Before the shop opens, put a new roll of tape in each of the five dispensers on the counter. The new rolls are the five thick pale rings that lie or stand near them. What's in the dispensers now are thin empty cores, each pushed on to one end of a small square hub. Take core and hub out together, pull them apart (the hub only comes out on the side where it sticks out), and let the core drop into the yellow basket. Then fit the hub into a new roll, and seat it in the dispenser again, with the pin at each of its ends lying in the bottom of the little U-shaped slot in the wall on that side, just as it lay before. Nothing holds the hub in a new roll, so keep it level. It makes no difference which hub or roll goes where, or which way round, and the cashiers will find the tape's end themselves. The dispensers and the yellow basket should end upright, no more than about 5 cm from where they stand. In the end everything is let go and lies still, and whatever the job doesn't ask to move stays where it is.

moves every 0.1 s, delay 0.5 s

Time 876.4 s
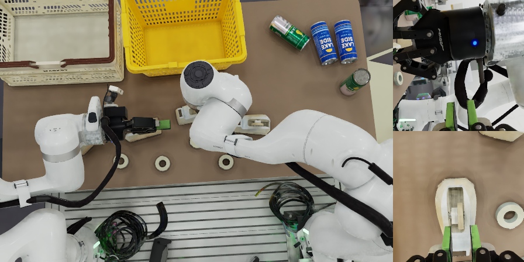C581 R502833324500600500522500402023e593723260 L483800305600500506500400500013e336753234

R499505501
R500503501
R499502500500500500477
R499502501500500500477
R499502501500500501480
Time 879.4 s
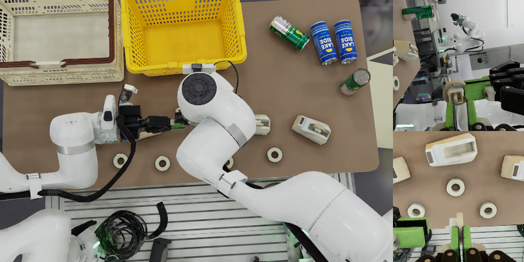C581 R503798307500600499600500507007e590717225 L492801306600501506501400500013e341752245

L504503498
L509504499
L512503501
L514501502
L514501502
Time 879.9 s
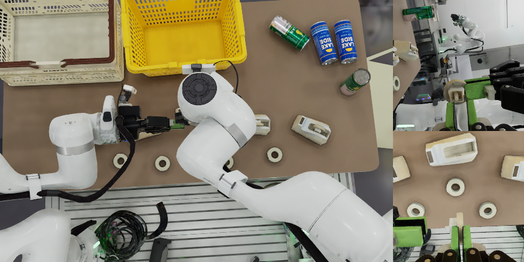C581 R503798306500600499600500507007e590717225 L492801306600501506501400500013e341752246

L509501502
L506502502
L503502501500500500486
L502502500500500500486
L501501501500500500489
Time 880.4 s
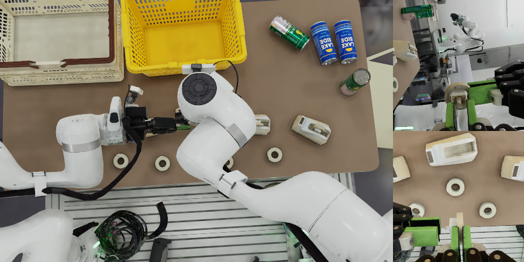C581 R503798306500600499600500507007e590717225 L498802305600500506500400500013e343753250

hold
hold
hold
L497501500
L494501500
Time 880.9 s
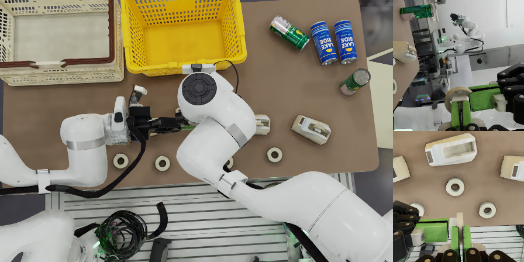C581 R503798306500600499600500507007e590717225 L499802305600500506500400500003e344753252

L484501499
L475501498
R500497504 L463501498
R499493508 L457500497
R497485525502498501494 L457498493
R496480538503496501494 L457499493
R494485555504494500494 L471500495
R492495563504493500494 L485500496
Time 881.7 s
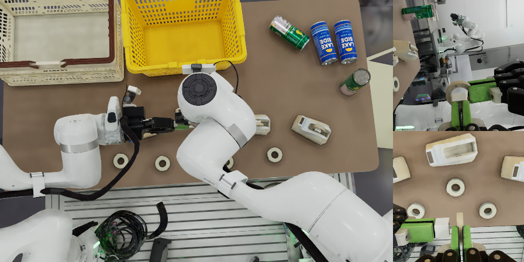C581 R503798307500600499600500507007e590717228 L491803306600500507500400500003e341752244

R490501569504493501494 L499501497
R491500569504493501494
R491498566505493500494
R491499566505493500494
R492499561505493501494
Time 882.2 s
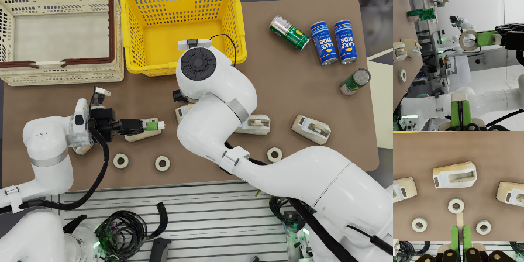C581 R501791328499600505599500515007e590720243 L473802304600499507499400500003e335752225

R493498556504494501494 Le505494498
R494498539503496501494 Le505493498
R495498526
R498499512
R500499505
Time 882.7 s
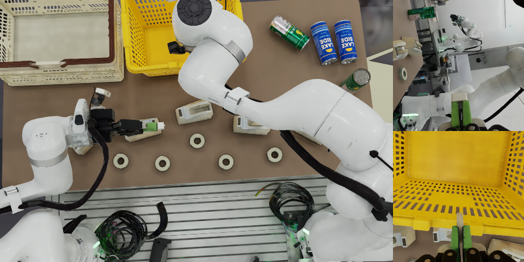C581 R497792363495599513596501528007e589730271 L473802304600500506500400500003e336751224

hold
hold
hold
R500499501501499500517 L493498501
R500499501501499500517 L487497502
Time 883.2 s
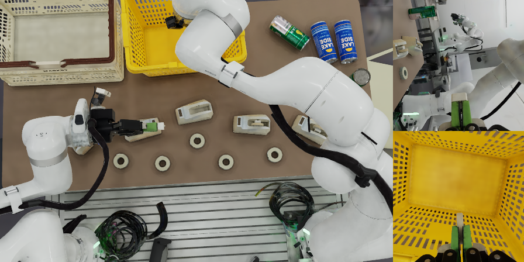C581 R495791374494599515595501531007e585738281 L473802304600500506500400500003e337749223

R501499496500500500517 L487496501
R501500493500500500507 L493498499
R501500476500500500539
R502501462500500500540
R505510444500499500537
R506518437500499501527
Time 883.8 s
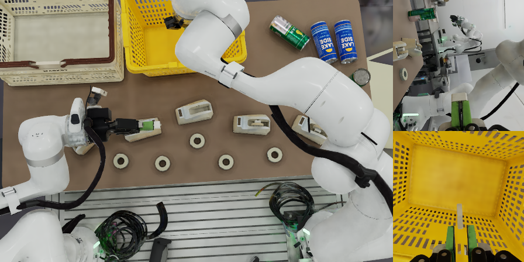C581 R495791374494599515595500531024e586736279 L469801305600499507499400500003e336749221

R507535433498497500518
R506543433497495499508
R504550434496493499500 Le505493500
R505551434496492499500 Le505493500
R505551436495492499500
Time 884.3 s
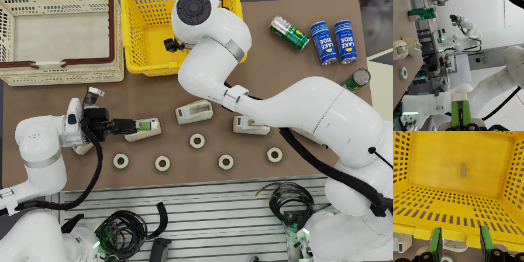C581 R496795353495599515595500532055e590727265 L469801305600500506500400500003e337749219

R504550439495492499500
R502549454496492499500
R501547466496492498500
R499537484497494499500
R497527495497496499500
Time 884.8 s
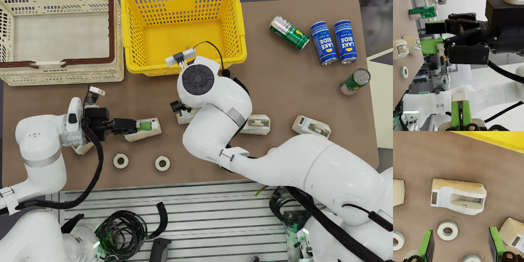C581 R500820318497600506590500544063e590719244 L469801305600501506501400500003e338747220

R497512501
R497504500
R498499500 Le504495500
Le504495500
hold
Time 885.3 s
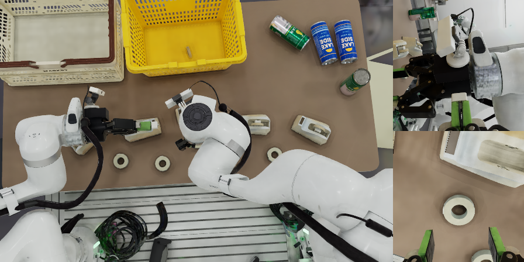C581 R501842302500600499584500554063e589719244 L469801305600500506500400500003e338747219

hold
hold
hold
hold
hold
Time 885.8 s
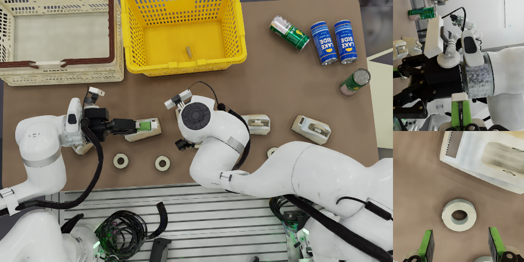C581 R501843302500600499584500554063e590720248 L469801304600500506500400500003e339746219

R499502500
R500504500
R499511499
R499516500
R499520500
R500521501
R499518500
R498515499
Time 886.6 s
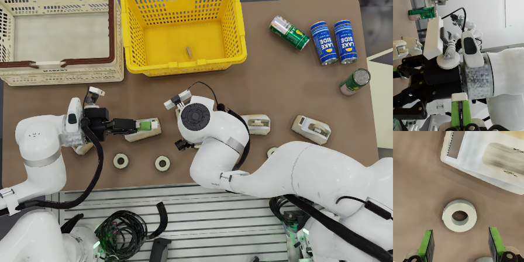C581 R501844302501600499584500555063e590720250 L469801305600500506500400500003e339746219

R499508500
R499504500
R499502500500499501460 Le504495499
R499502499500499501460 Le505494499
R500502499500500500460
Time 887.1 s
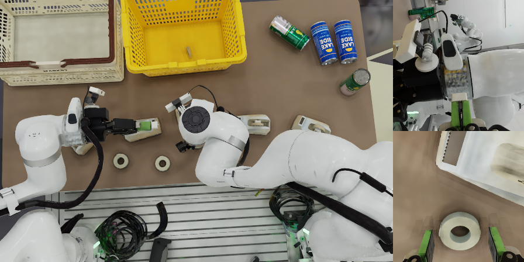C581 R501854302500600499584500555063e589723257 L469801305600500506500400500003e339746219

R500501500499500500460
R500501500499500500460
R500501500499500500460
R500495500500500500460
R500489499
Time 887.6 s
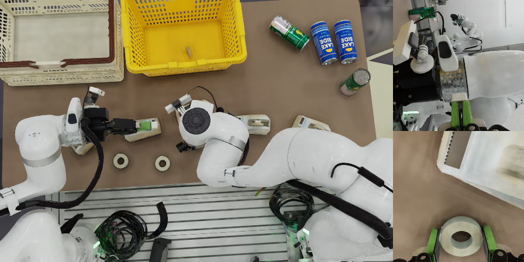C581 R501855302500600500583500555043e589723259 L469801305600500506500400500003e340745219

R502471500500498503490
R503458500500497505490
R508455500499494509490
R505469497499493509490
R507464500500491514490
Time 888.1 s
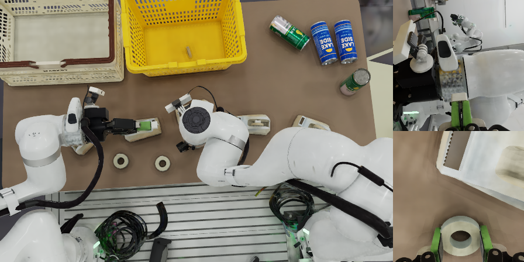C581 R500853302500600499583501555043e589722254 L469801305600500506500400500003e340744219

R505475500500494510490
R507464500501491516490
R504478498501492511490 Le505495500
R508462503503490519490 Le505494500
R508456499505485523490
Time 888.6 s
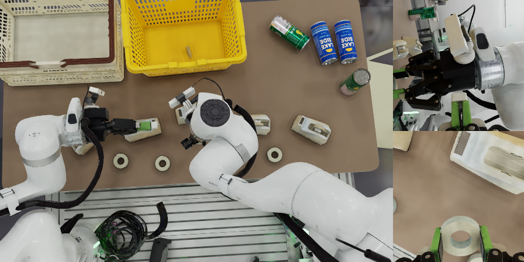C581 R502834303485599498576513564043e589718230 L469801305600500506500400500003e340744219

R512445501506484530490e535502470
R515461500507485528490
R510474501509486528490
R511489501512488528490 L508500500
R511494501513488529490 L516500501
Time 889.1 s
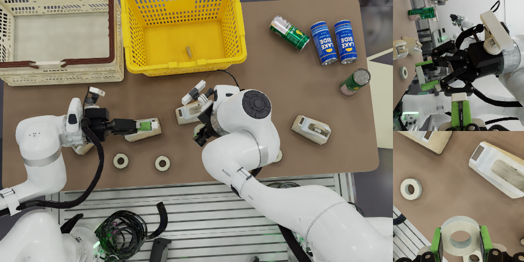C581 R505815305456590497555530578043e595718214 L469801305600500506500400500003e341744219

R511498502513490529490 L535501502
R511498504514492529490 L549501505
R511498504515494529490 L562502506
R511498502516495528490 L566502508e537489563
R510498504514497524490 L558502507e540488550
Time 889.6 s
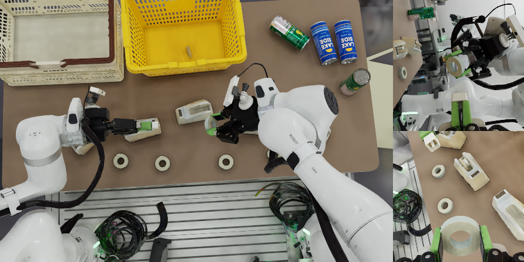C581 R511803305418557495516532593043e607718209 L472801304600500506500400500003e343743224

R508499504511499520490 L548502507
R504498502507499513490 L526501506
R503499501504500507490 L514501504
R501498501 L503502502
R500497500 L501502501
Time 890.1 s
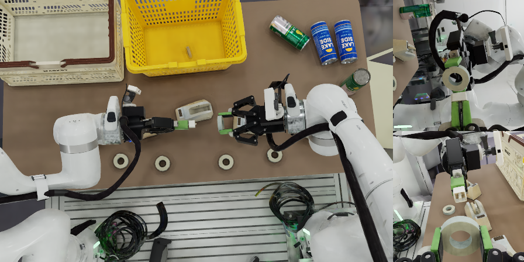C581 R517802307401513494495508600043e609716221 L501801305600500505500400500003e352741245

hold
hold
hold
hold
hold
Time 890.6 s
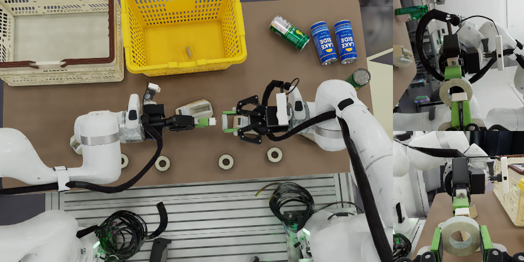C581 R519802308400501493493500600043e607716231 L509801307600500506500400500003e361738253

hold
hold
hold
L502501498
L503501496
L507501497
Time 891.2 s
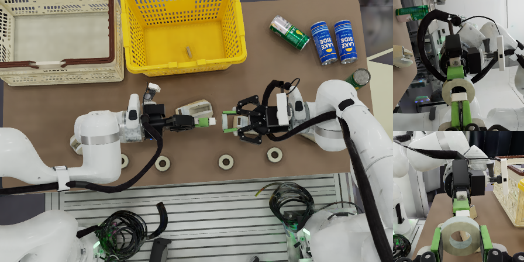C581 R519801308400500494494500600043e608716230 L509801307600500506500400500003e361738254

L509501499
L512501501
L512501501
L509500502
L506500501
L503500500
hold
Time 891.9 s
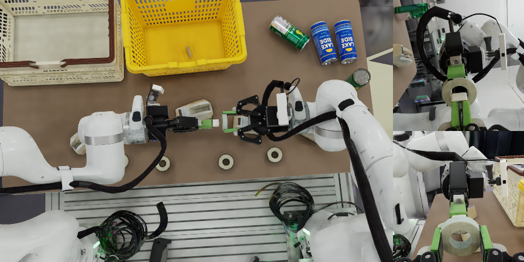C581 R519801308400500494494500600043e608716230 L513801306600500505500400500003e363738255

hold
hold
L500500501
L501500500
L504500500
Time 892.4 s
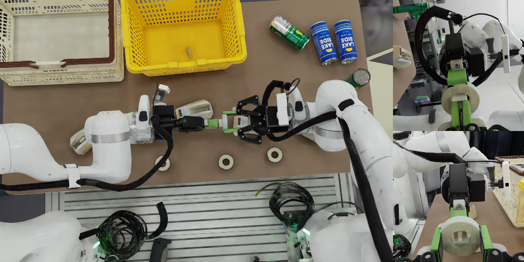C581 R519801307400500494494500600043e608716230 L516801306600500506500400500003e367737257

L507500500
L506500501
L504500501
L501501501500500499514
L500501500500500499510
L500501500500500500509
hold
L498500500
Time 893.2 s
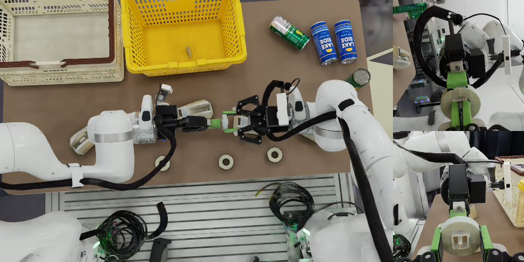C581 R519801307400500494494500600043e608716230 L518801306600500506500400500003e368737258

L496500500
L489499500
L483498498500500501500
L479495499500500507500
L480493498499500513500
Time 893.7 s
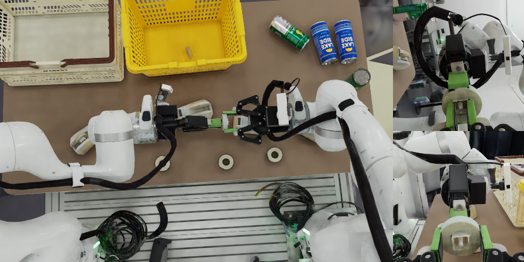C581 R519801308400500494494500600043e608716230 L518802307600500506500400500013e368737258

L489489498498500521511
L495488498498501526511
L501489499499501525509
L501492500499500519500
L501493500499500518500
